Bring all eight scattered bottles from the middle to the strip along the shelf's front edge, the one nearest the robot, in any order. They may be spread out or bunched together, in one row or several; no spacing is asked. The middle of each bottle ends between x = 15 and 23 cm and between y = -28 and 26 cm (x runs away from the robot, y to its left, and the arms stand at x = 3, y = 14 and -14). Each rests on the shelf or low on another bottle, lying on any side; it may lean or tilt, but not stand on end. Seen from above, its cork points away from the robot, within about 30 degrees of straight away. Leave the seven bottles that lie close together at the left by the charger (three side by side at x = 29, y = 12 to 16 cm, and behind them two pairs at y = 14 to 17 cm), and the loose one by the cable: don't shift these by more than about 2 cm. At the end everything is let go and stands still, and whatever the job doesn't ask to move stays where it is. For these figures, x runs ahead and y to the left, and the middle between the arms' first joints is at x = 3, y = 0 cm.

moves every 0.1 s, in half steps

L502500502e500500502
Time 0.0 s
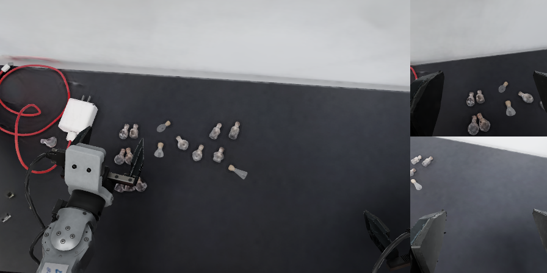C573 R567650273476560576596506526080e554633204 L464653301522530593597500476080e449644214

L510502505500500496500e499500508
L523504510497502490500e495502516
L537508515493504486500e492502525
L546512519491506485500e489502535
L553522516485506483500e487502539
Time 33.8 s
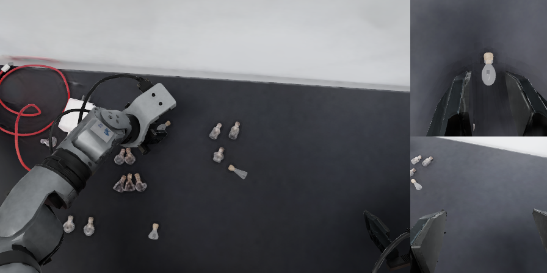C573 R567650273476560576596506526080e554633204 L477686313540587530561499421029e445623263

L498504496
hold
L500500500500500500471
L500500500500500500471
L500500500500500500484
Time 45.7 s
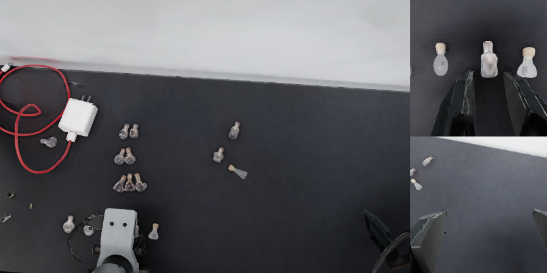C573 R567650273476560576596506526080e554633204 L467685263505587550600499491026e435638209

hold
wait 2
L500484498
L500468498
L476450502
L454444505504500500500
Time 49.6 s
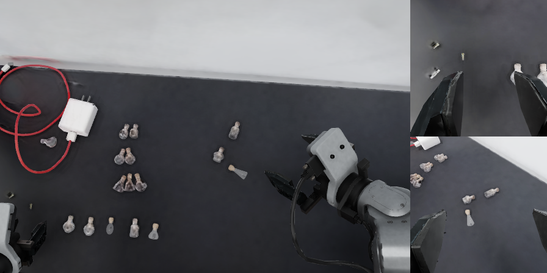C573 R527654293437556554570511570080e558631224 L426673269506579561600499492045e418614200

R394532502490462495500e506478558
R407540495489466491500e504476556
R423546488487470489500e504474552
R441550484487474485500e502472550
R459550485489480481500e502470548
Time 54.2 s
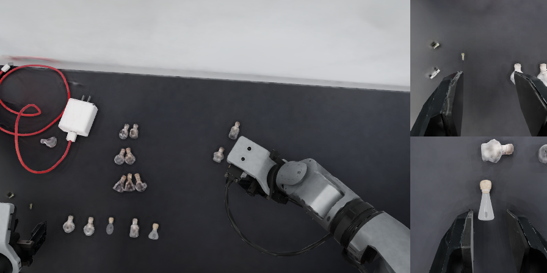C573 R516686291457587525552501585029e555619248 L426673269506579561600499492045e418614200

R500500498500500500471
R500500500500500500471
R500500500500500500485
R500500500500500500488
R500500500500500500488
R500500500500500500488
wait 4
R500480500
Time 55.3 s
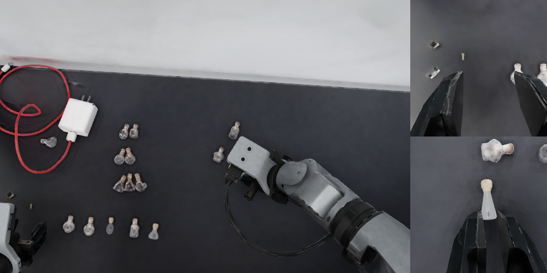C573 R516686291457587525552501586013e556619248 L426673269506579561600499492045e418614200

R500462498500502500490
R500450472498528498490
R496446450496554498490
R494460424492572499490
R494470416492578499490
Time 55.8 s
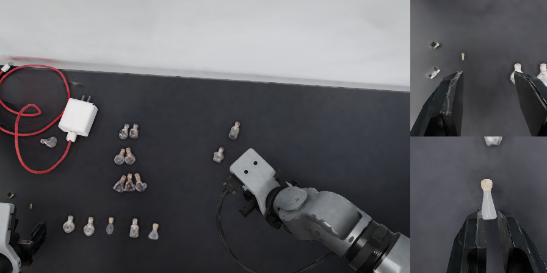C573 R518680281470589534577501564013e561620240 L426673269506579561600499492045e418614200

R496478418494582498490
R494482422494582500490
R498490422494582500490
R500498422496584498490
R501514430496574498490
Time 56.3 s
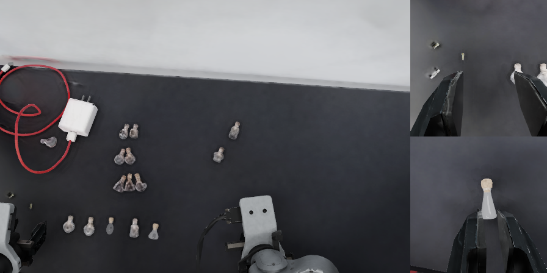C573 R518679264494592539599501513013e558632223 L426673269506579561600499492045e418614200

R502526442498562496490
R503534466500536496490
R499534482500516498490
R497522492
R491512489
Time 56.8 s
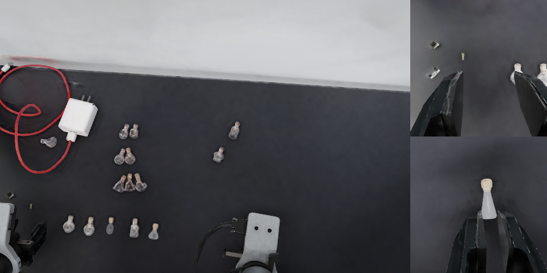C573 R519685258508592539599498483013e552636214 L426673269506579561600499492045e418614200

R489504487498496502514
R489500487498496502514
R489500487496496502511
R491500487
R491500491
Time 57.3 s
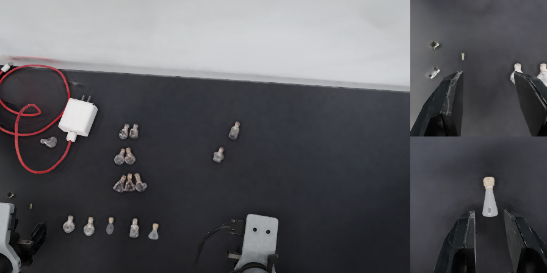C573 R518685258507592538599499485025e552636214 L426673269506579561600499492045e418614200

R493500492
R496500496
hold
hold
hold
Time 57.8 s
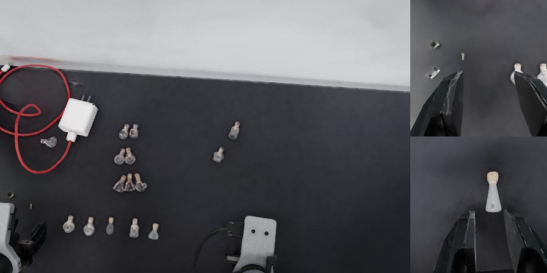C573 R517685257506592538599500486025e552636214 L426673269506579561600499492045e418614200

hold
R500482502
R500464502
R489456537504508500500
R479458570508516499500
R468474607508524497506
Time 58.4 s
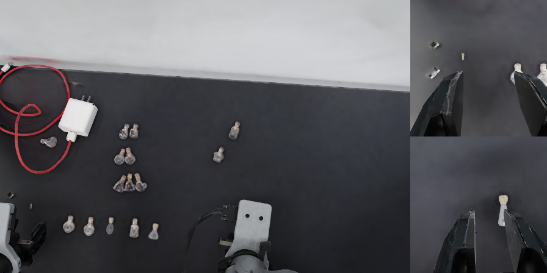C573 R514678265507591541598501482026e548637221 L426673269506579561600499492045e418614200

R469490623508528493506
R469504627506530494506
R475512620506530494500
R486514605506528494500
R489514593506524494500
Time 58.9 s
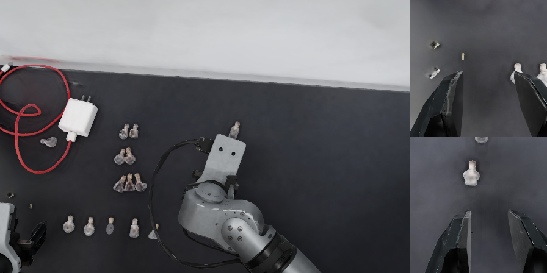C573 R505677289515589543594500466033e534637239 L426673269506579561600499492045e418614200

R495516569506518494500
R498516552504514496500
R504510530504508498500
R505502518504506498500
R503496512
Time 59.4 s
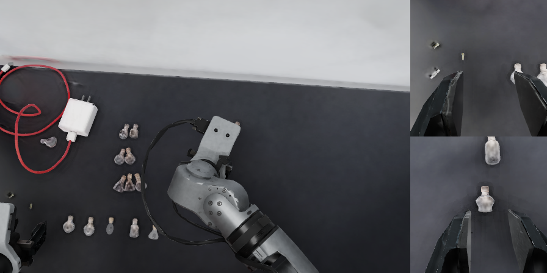C573 R504681297521588543591499458033e527633245 L426673269506579561600499492045e418614200

R503494510
R501492510
R501492510
R501492508
R500494506
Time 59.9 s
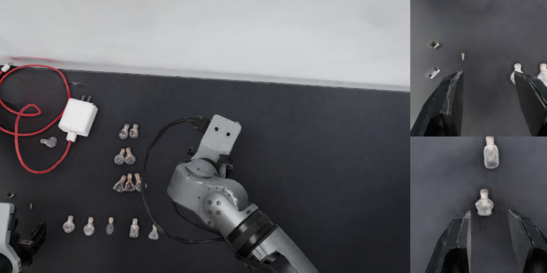C573 R504681298522587544590499457033e527633246 L426673269506579561600499492045e418614200

R500496504
hold
hold
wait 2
R500514504500498500500
R503526510
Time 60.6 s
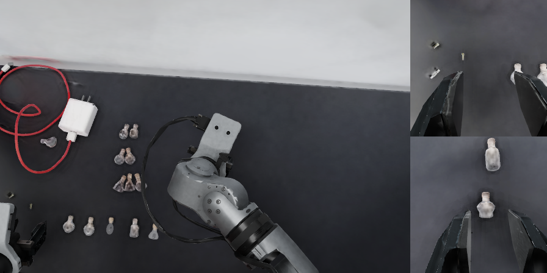C573 R504681299522587544591499458033e526633246 L426673269506579561600499492045e418614200

R503534508
R502534504498498498500
R502526500
R502516500
R502508500
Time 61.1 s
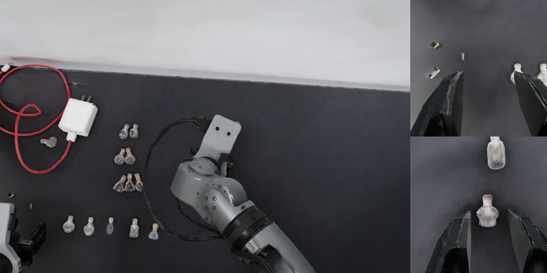C573 R504686300522587544591499458033e525632247 L426673269506579561600499492045e418614200

hold
hold
hold
R500502498500498500467
R500502498500498500467
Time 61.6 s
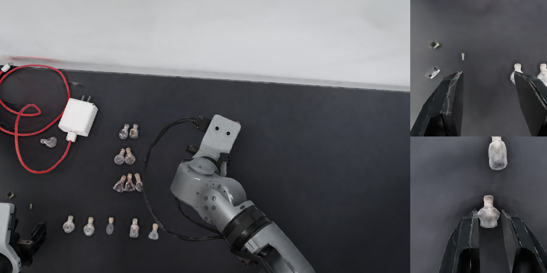C573 R504686300521587544591499458020e525632247 L426673269506579561600499492045e418614200

R500500498500498500480
R500500498500500500482
R502502498500500500482
R502502498500500500482
hold
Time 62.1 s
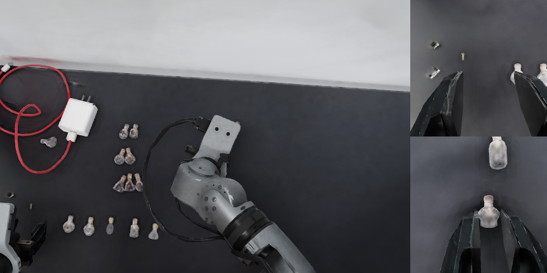C573 R504686300521587544591499459019e525632247 L426673269506579561600499492045e418614200

hold
hold
hold
R502482500
R502462498
R520452468500492502490
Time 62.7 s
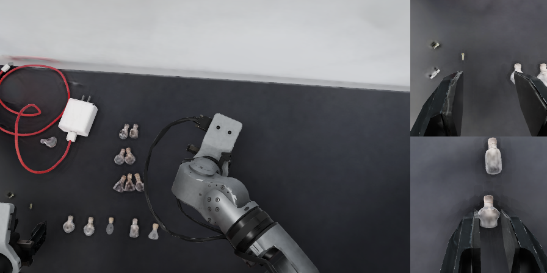C573 R506683299522587545591498459019e528633245 L426673269506579561600499492045e418614200

R542452441498486504490
R563460411500476504490
R564466397502470506490
R574478386504468506490
R576484386504468506490
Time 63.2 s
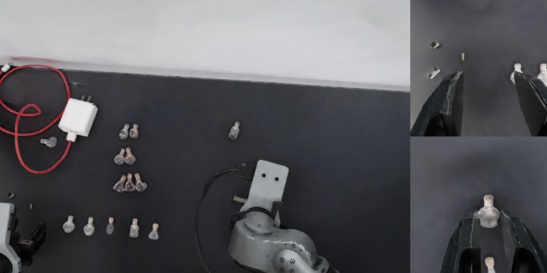C573 R525680276517588545596495474019e550635226 L426673269506579561600499492045e418614200

R566492397505470508490
R561498411505474508490
R549512436506480506490
R543524455506486504490
R523530482506492504490
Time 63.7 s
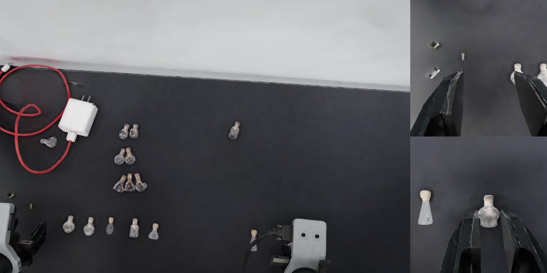C573 R536683258505588548600500491019e565624207 L426673269506579561600499492045e418614200

R518532495
R508522499
R508512495
R508502497500502498514
R506500498500502498513
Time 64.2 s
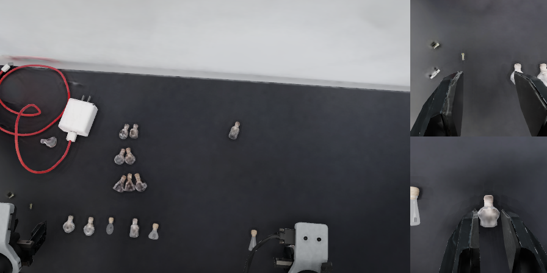C573 R537686258504587549600500492025e564624206 L426673269506579561600499492045e418614200

R506500496498502498510
R504502496
R504500496
R504502496
R504500498
R504500498
R504500498
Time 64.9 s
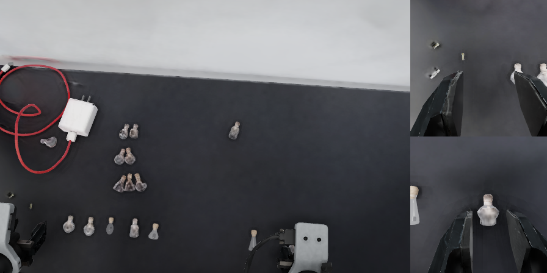C573 R537686258504587549600500492030e564624206 L426673269506579561600499492045e418614200

hold
hold
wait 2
R500482502
R498464502
R480458534504506500500
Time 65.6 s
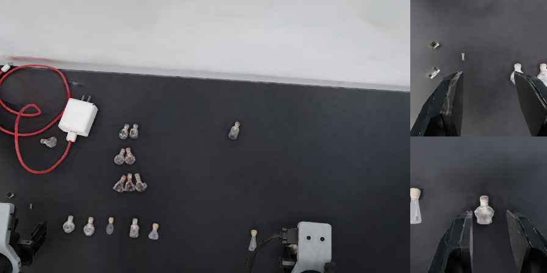C573 R538682259506587549600499491030e564624208 L426673269506579561600499492045e418614200

R461460563506510502500
R441474601506516502500
R440488613504520498500
R437502619502522496500
R441510617502522494500
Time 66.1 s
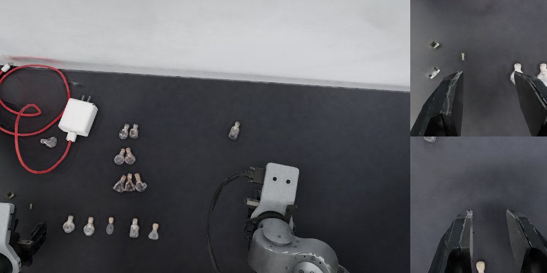C573 R523676283510583554598502479030e552634227 L426673269506579561600499492045e418614200

R444514613504522494500
R452514610504522494500
R463512597505520492500
R468512585506516494500
R477512564506512496500
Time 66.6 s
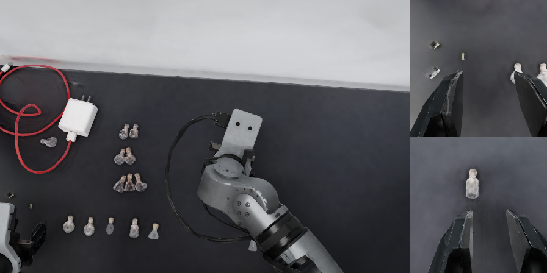C573 R512679304520582554594500466030e535633245 L426673269506579561600499492045e418614200

R484512551504508496500
R492504531504504496500
R495498518
R493490513
R493488513
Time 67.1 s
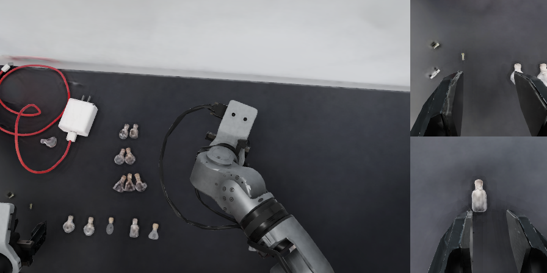C573 R512682307524582552592498462030e529631248 L426673269506579561600499492045e418614200

R491486513506496500500
R489486513506496500500
R491488511
R494492506
R496498502
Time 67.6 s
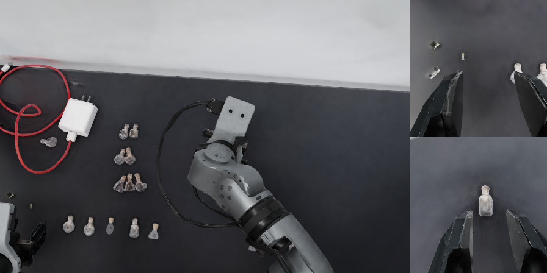C573 R511680309523581555593499463030e529631249 L426673269506579561600499492045e418614200

hold
hold
hold
hold
R503512508
R505524516500498500500
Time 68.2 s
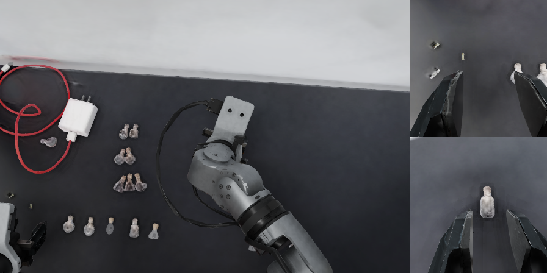C573 R511681310522580555593499464030e528630249 L426673269506579561600499492045e418614200

R507534514
R510536505
R508526499
R506514500
R504506502
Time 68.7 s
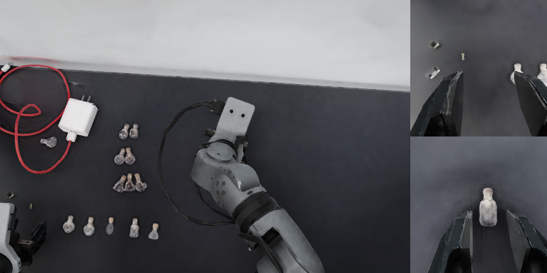C573 R512686311522581555593499464030e525629251 L426673269506579561600499492045e418614200

hold
hold
R502502498
R502502498498498500470
R502502498498498500470
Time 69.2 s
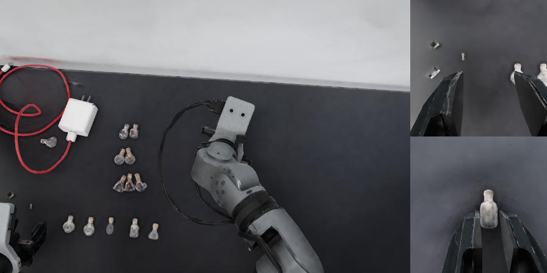C573 R512686312522580555593499464018e525629251 L426673269506579561600499492045e418614200

R498502496498498500483
R500502496500500500487
R500502498500500500487
R500502498500500500487
hold
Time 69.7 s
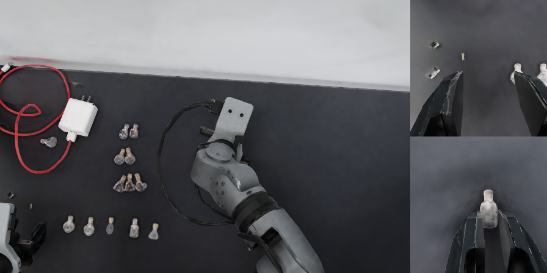C573 R511686311521580555594499465015e526629251 L426673269506579561600499492045e418614200

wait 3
R500486498
R502470498
R506454473500496502490
R508448451502492504490
R514454417502484504490
